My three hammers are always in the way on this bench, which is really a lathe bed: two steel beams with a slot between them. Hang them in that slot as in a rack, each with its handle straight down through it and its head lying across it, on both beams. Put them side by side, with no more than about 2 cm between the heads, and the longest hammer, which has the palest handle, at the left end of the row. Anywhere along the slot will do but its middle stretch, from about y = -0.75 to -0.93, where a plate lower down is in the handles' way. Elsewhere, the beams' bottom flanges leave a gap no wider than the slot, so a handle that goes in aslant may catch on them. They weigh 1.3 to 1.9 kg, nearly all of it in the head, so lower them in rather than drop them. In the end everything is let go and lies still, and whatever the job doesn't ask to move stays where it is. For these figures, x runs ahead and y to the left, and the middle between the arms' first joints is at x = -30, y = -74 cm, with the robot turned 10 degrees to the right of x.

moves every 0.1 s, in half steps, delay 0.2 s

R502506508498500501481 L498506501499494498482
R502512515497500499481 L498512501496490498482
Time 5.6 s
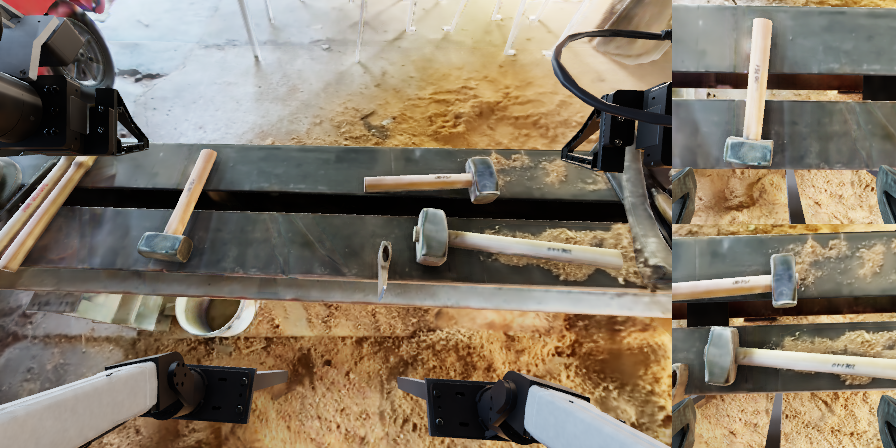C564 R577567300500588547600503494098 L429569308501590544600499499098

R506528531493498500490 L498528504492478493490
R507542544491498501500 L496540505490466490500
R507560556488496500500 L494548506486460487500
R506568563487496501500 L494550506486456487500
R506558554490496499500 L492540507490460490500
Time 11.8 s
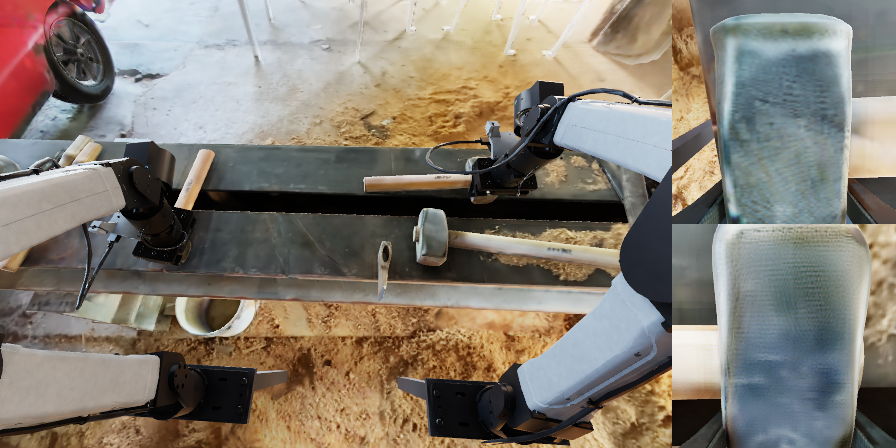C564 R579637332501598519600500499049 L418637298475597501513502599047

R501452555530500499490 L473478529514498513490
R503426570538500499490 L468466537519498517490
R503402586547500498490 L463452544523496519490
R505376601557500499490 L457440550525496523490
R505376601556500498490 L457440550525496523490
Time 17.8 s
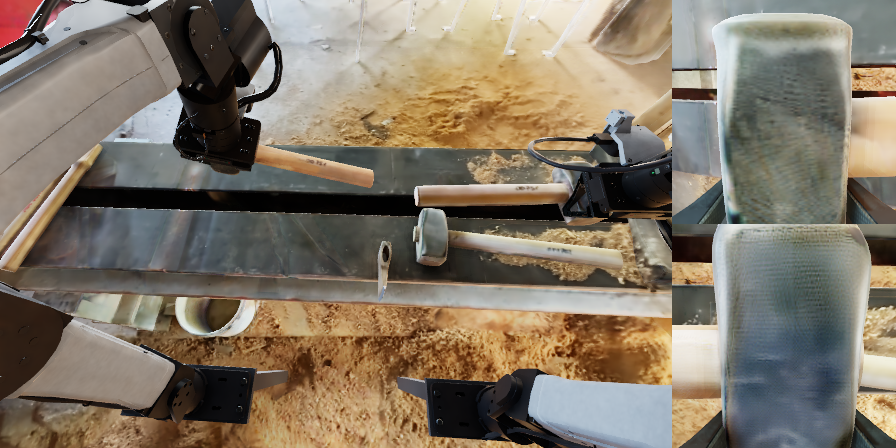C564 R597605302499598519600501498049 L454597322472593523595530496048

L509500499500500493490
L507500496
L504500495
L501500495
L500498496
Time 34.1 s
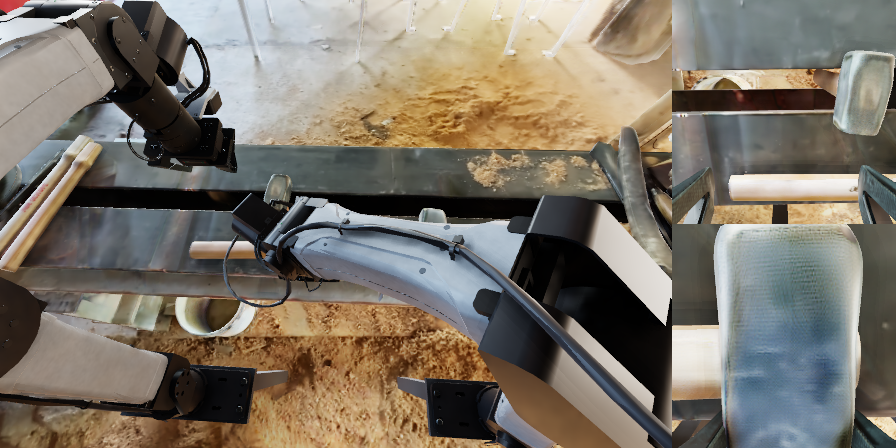C564 R489637291501597525600500497049 L445604325501598518600500496079

R501504495
R501506495
R501504495
R502504496
R501504495
R501506497498500501525
R500508500500500500524
R500506500500500500522
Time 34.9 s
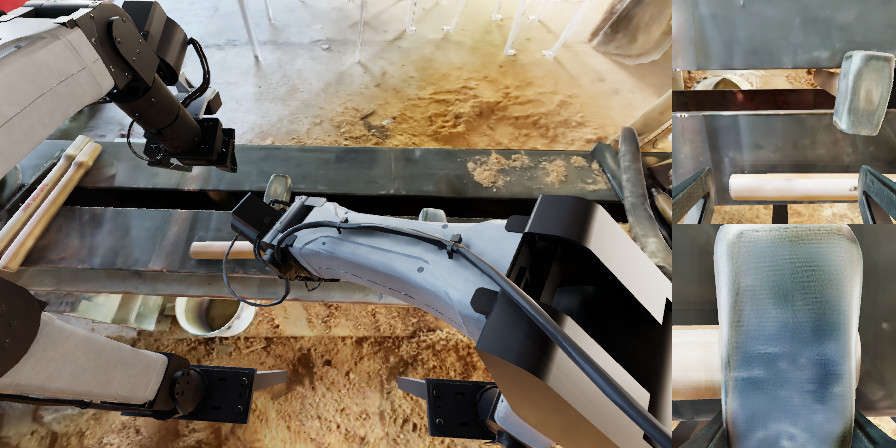C564 R489637291501597524600500497049 L445604325501598518600500496079

R494502494
R491490496
R488482495499498505500
R486462496500498507500
R482442497498498508500
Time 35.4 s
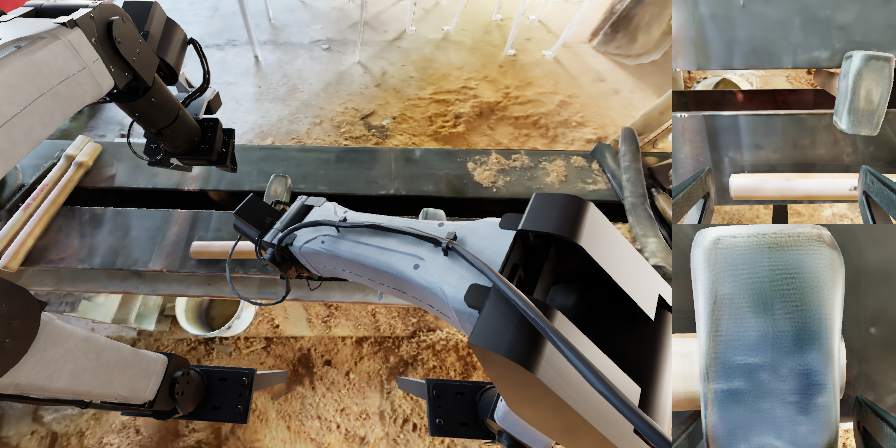C564 R491638292505597525600496496072 L445604325501598518600500496079

R482418497499498510500
R485398497499498510500
R489408493497498511500
R510408497493498508512
R530412499490498506512
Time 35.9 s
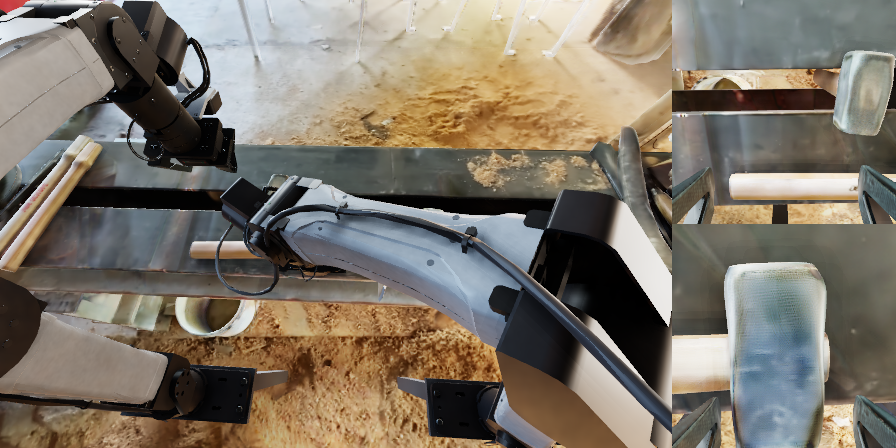C564 R490629293506596526600495495072 L445604325501598518600500496079

R525432495490498506507
R536446498485498506500
R547462498480496505500
R544470500479494508500
R553474504478496510500 L508502498
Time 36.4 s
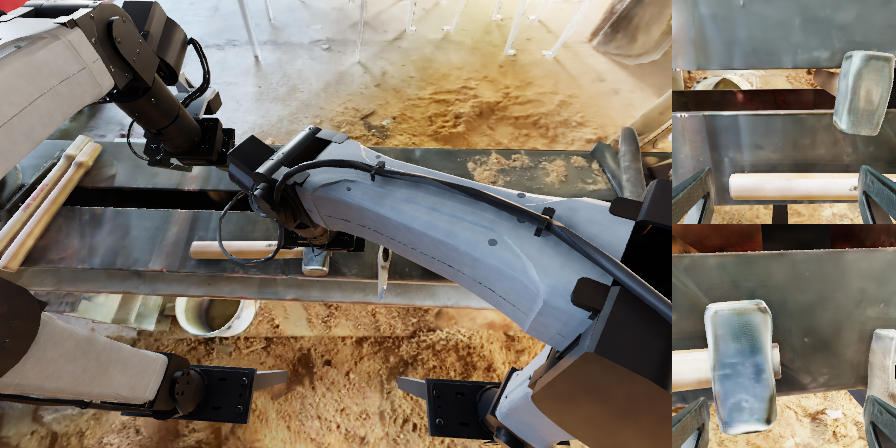C564 R498618298510597523599491492084 L445604325501598518600500496079

R551478501476494514500 L518504494
R556480500474494515500 L526504492
R533482493479494516500 L520500495
R534484487480494518500 L532500488
R537484483479492519500 L545502481
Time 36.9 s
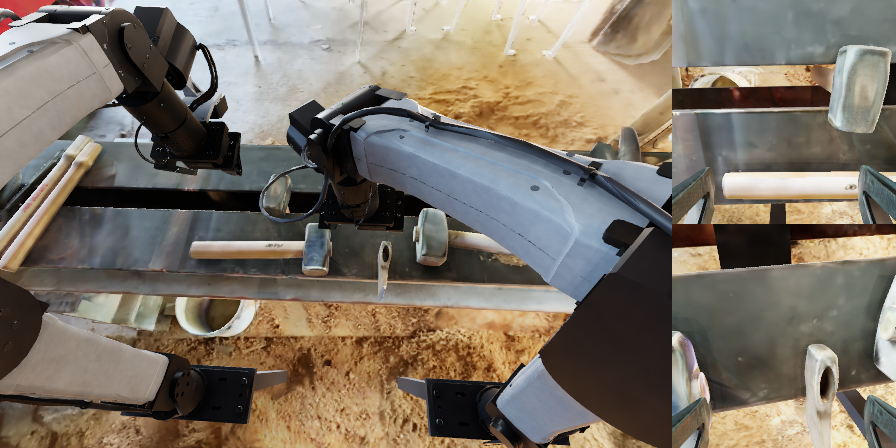C564 R514618304515598510598486488084 L447605324501599517600500495079

R551486484475494521500 L563504473
R538488482479496519500 L547492482
R536490475480496521500 L545488478506494499500
R533490469479494524500 L550492471506494499500
R545488470476496526500 L564500459504494500500
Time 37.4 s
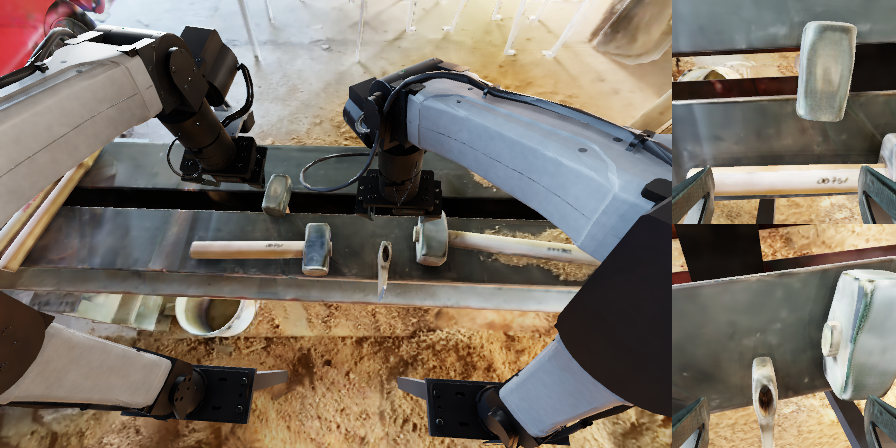C564 R528618306513599499598486486084 L457608320500599515600501493079

R536486475480498525500 L558498464504496500500
R525484472483496526500 L552496463506494499500
R516486468485496527500 L550498459508492498500
R518486467485496527500 L554502450506492499500
R513486470487498526500 L548498459508494498500
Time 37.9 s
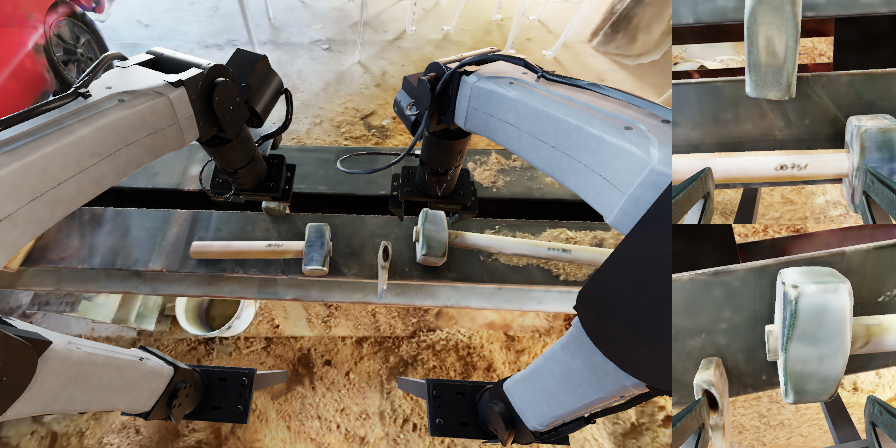C564 R540618306509599487598489484084 L469611312500599514600501492079

R501482474491498524500 L545498458508492498500
R489484474493496525500 L542500453508492498500
R485484474495496524500 L546502444509492499500
R483484475495496524500 L539500452508494498500
R481484479498498520500 L530500460508492498500
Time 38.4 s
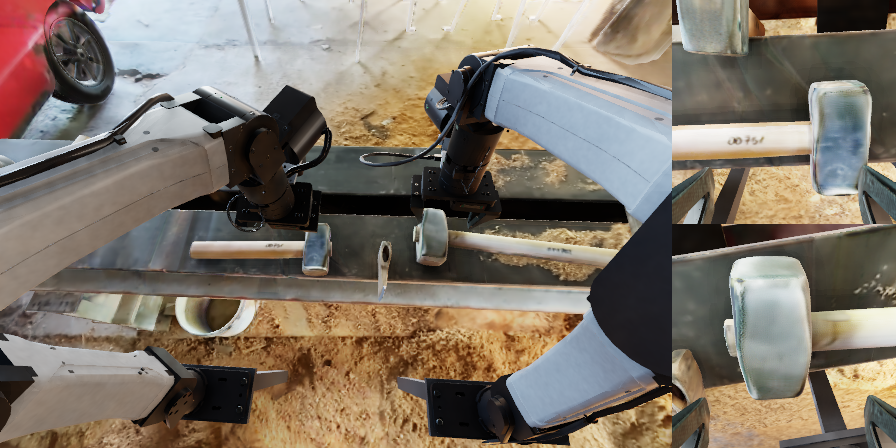C564 R548619304504598481598493484084 L479614301499599515600502492079

R475484480499498519500 L522498466508492498500
R470484480499498519500 L517496469508492498500
R470484480499498519500 L518494471508494498500
R470484480499498519500 L512494477508494498500
R471484482501498518500 L507492484506494499500
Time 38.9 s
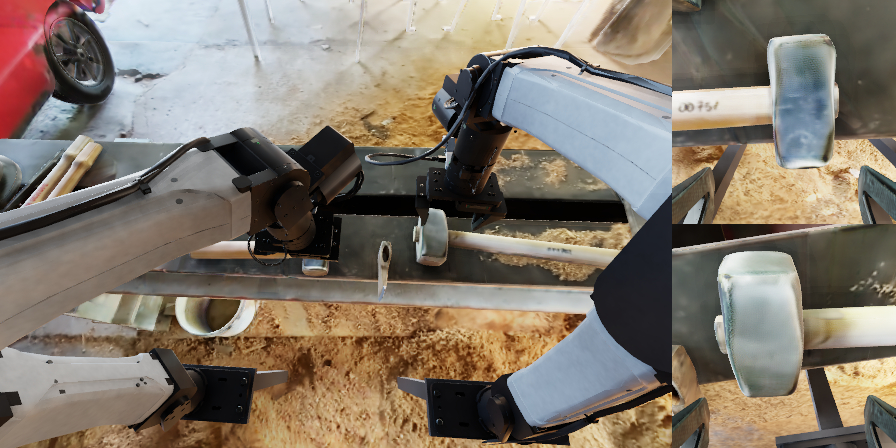C564 R549619303503598479599494484084 L486617292499599516600502492079

R473486485500498516500 L504492486506496499500
R479490491501500513500 L503492489506496499500
R485498495498500508500 L504492486506498499500
R491502496 L504492486506498499500
R496502500 L502490487505498497500
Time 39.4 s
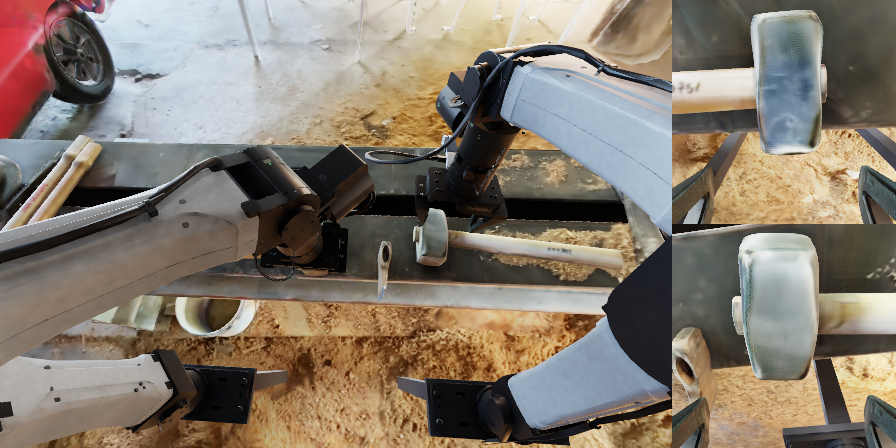C564 R547616301497598480599500484084 L488618288499599517600502493079

L499490494
L496488498
L498488501
L497488499
L497490499
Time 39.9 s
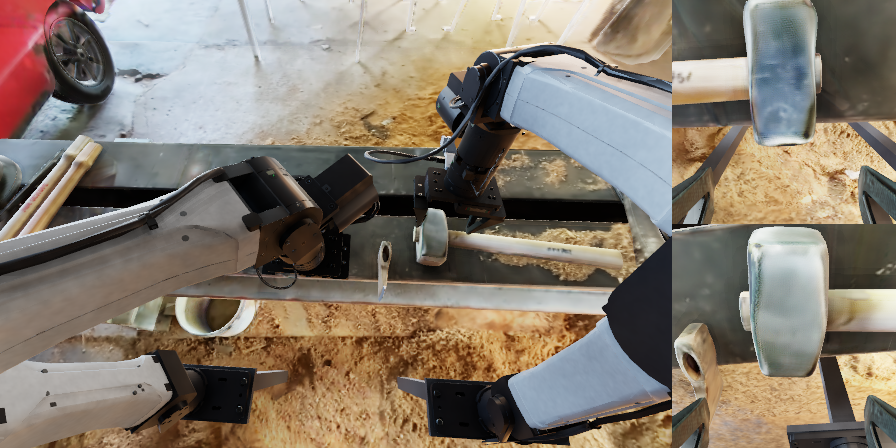C564 R546616301494598479599502484084 L489618286500598518600502494079

L497490499
L497490499
L497494499
hold
hold
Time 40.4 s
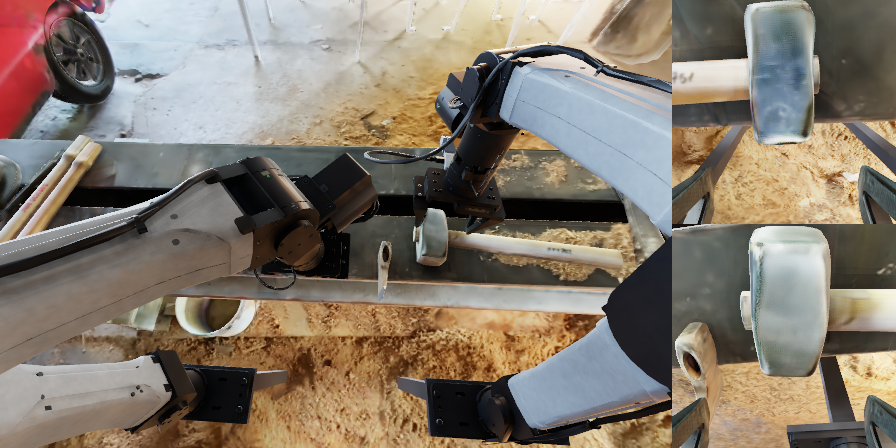C564 R545616301494598479599502484084 L489617286501598519600500494079

hold
R500530493497502499500 L499528505499496503500
R500556484495502499500 L500556512
R499582475495502499500 L501580518498494501500
R498592476495502499500 L508592526500492500500
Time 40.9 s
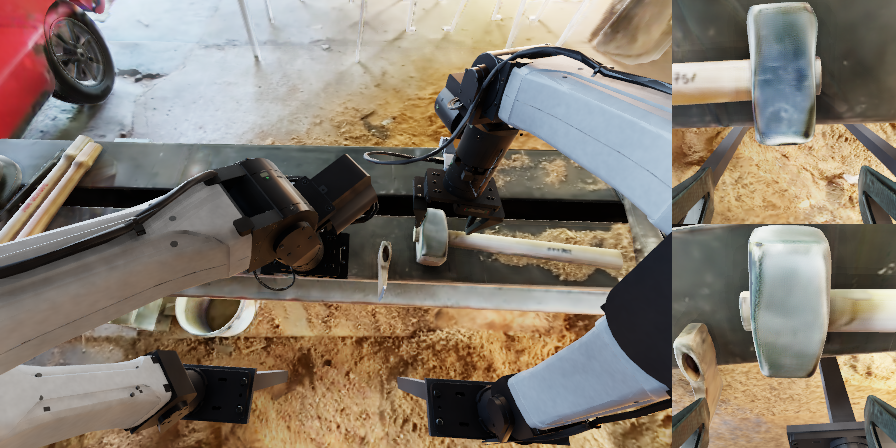C564 R546618300495597478599502484084 L489618286500598520600501495079

R495590484 L511588531501492497500
R495574496504504500500 L514570531504494495500
R494562501507504500500 L514556531506496494500
R498538524507504500491 L514534524504498495492
R502524540507504500491 L509520520502498496492
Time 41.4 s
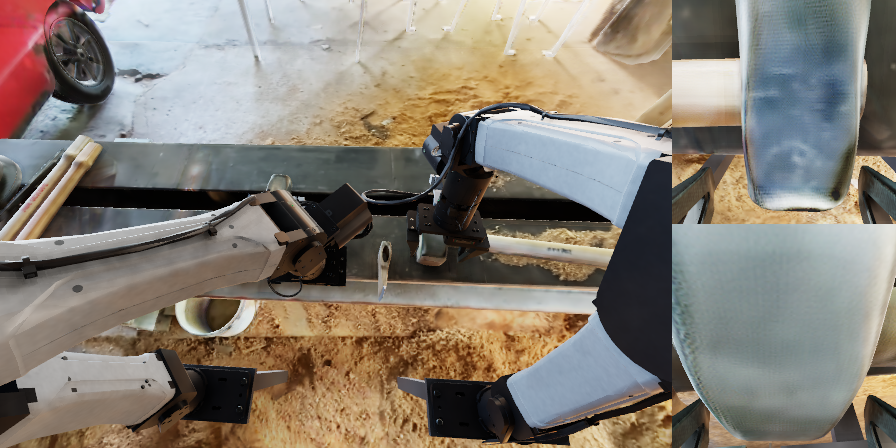C564 R546633293496596471599499485084 L488634287497598518600504497079

R503514537505504501460 L506512515501498497460
R502504531507504500460 L503510512501498497460
R503500521508504502460 L501512509500498500460
R503500521508504502460 L500512507498498501460
R503486526513504502460 L508494526509498495460
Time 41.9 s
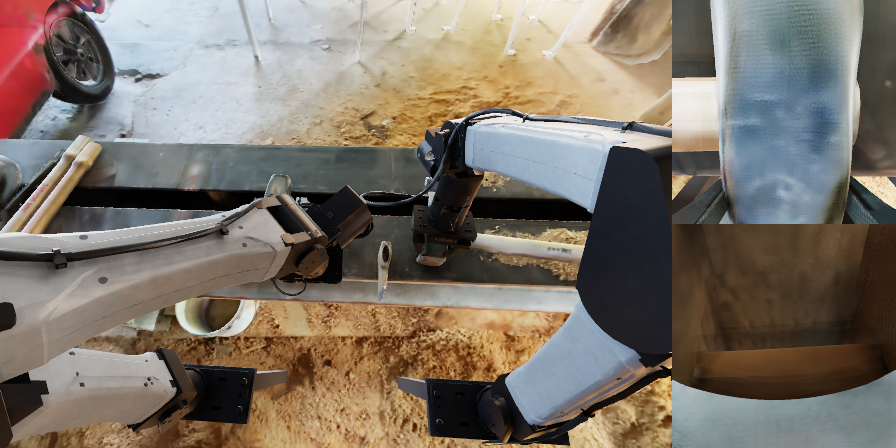C564 R545637295497595470599499485049 L489636289499598520600502498049

R504472530516504500460 L519476545518498492460
R504452535519504501490 L529448562530496487490
R505434536523504500490 L536422579538496482490
R505412536523504500490 L536400574538496482490
R505390536522502501490 L535376570537496483490
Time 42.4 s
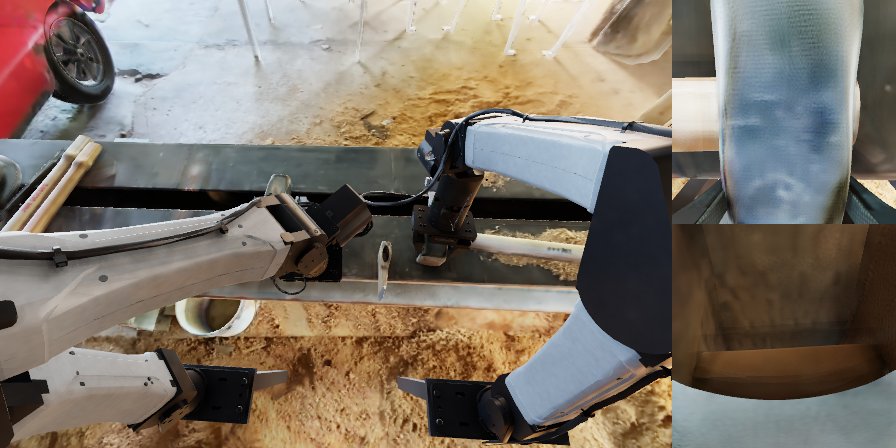C564 R545637295497596471599499484049 L489636290499598520600501498049

R505392529521502500490 L538378566537498483490
R507370517516500500490 L531350570537498483490
R510386501512500497490 L526364566537498483490
R511360491510498497490 L513342562533500485490
R513374490511500498490 L514358557535500484490
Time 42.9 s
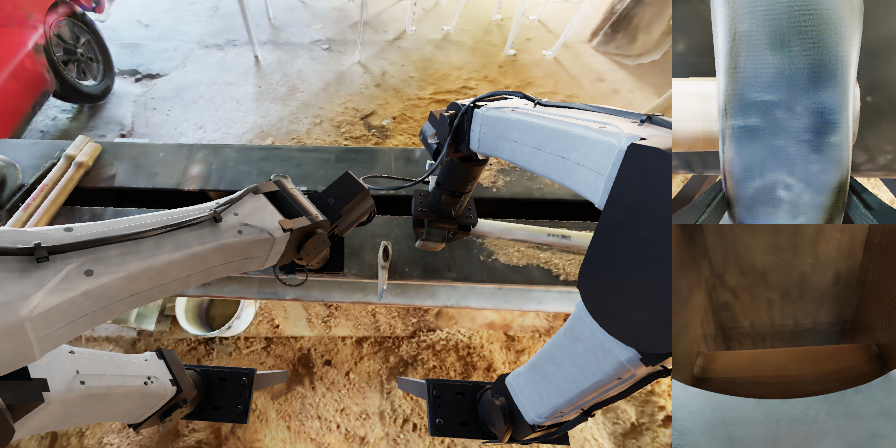C564 R544632301495597476599501484049 L490631292499598520600501500049

R514364492515492498490 L491350565528502484490
R514380492517492497490 L497366562528502484490
R515368489518486499490 L476358571522502485490
R515378489517488497490 L489372562526504485490
R515384489520482498490 L477382564521506484490
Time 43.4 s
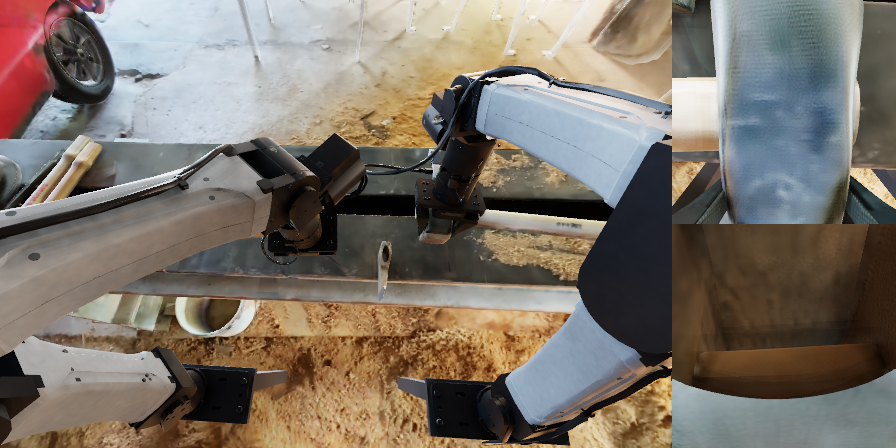C564 R544624302496596473599501487049 L487621296498599517600502502049

R516394488521476497490 L464394569517508481490
R517398486521470497490 L451398575510510481490
R515398487521476497490 L466404568516508484490
R512398489524474498490 L468410565518512483490
R511400491524470498490 L467416558515514478490
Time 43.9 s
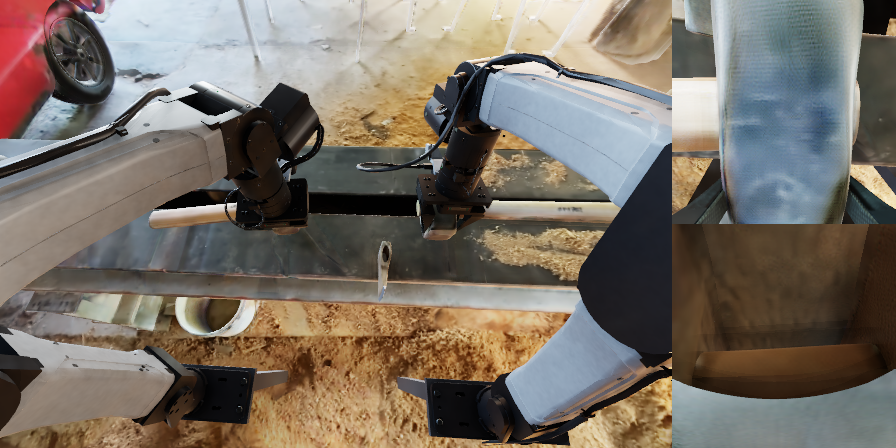C564 R545621302498596473600502499049 L475614304502600509600498506049

R510400494527466498490 L458414559510516473490
R510402494526472497490 L467416558516512479490
R512402493526466497490 L463414556519512477490
R513402495526460497490 L462412550520514475490
R513402495526466497490 L477414541519514473490
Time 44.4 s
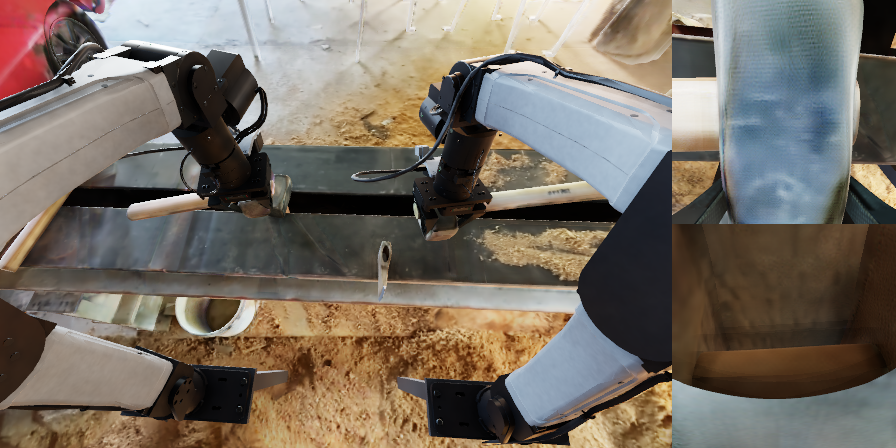C564 R545620301502597474599502515049 L463611310508600500599492508049

R513402495524464498490 L486410556532514475490
R515402494524466498490 L501408566543514478490
R515402494524466498490 L516404572549516477490
R514404496527472498490 L526404568547514477490
R514402496527466498490 L527410563544512479490
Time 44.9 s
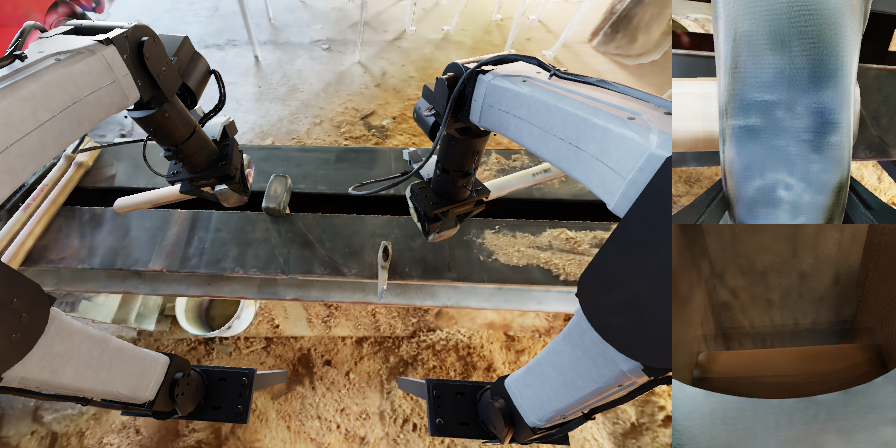C564 R545620301506597475594503535049 L454609314515599499599485507049

R513402495526456497490 L525414555541510483490
R513404495526448497490 L525416548539508484490
R513406495523444496490 L524416546538508485490
R515406494521442497490 L524418546538506485490
R517408493521442497490 L524418546538506485490
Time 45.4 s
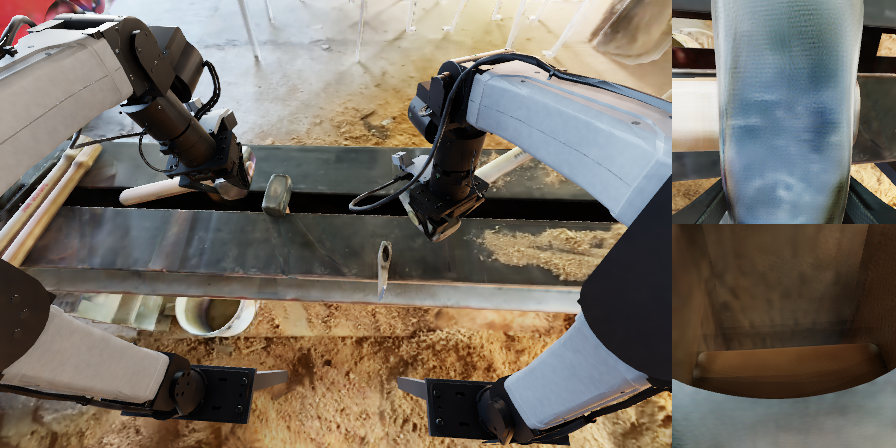C564 R545618301511597478583503556049 L454608317518598502598481503049

R517408493520448495490 L523420544536506486490
R517408493521452497490 L519430537532506488490
R514410501526464497490 L512442525527504491490
R514410508530476499490 L508460514519502496490
R512410514534486499490 L504480507508500498490
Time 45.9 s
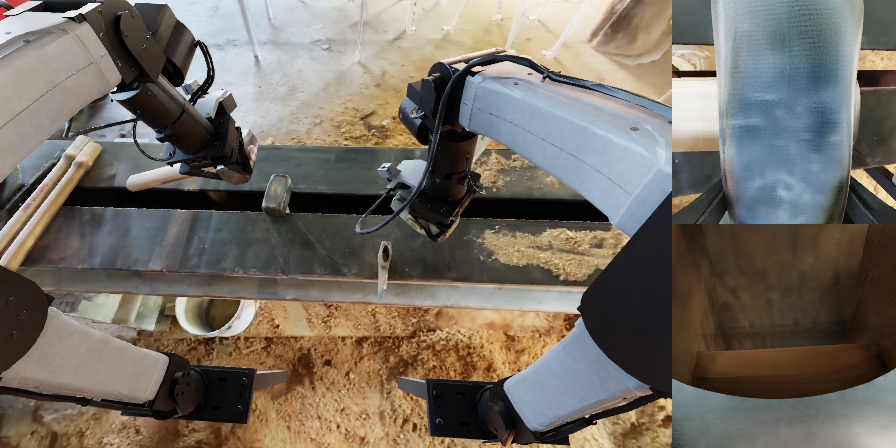C564 R545617301517597481564504577049 L456602321523597509597477500049

R511412519537490500490 L501498506
R507412524538492501490 L501506506
R504412528540494502490 L502508503
R503410526539494503490 L502508503
R506410522539496503490 L502508503
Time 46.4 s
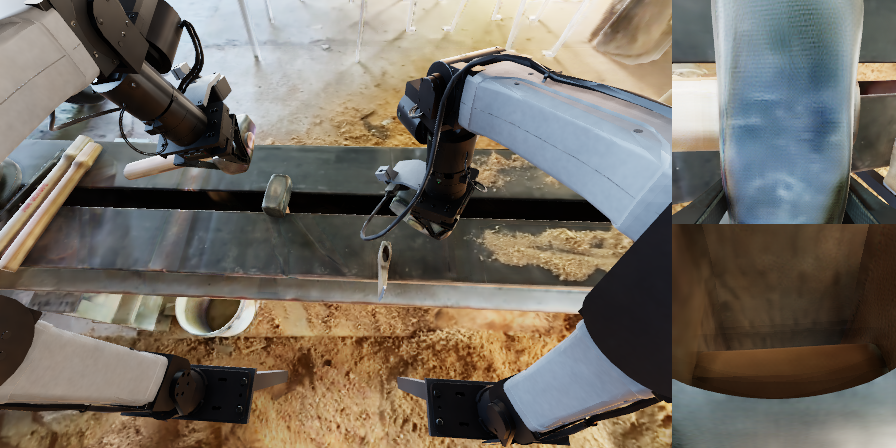C564 R545617302519597484555503583049 L457596322525595517597475497049

R507410519537498504490 L500508504
R507410517536498502490 L500508504
R506410515536498502490 L500508504
R508410514536498502490 L500508504
R506412515534500503490 L500508504
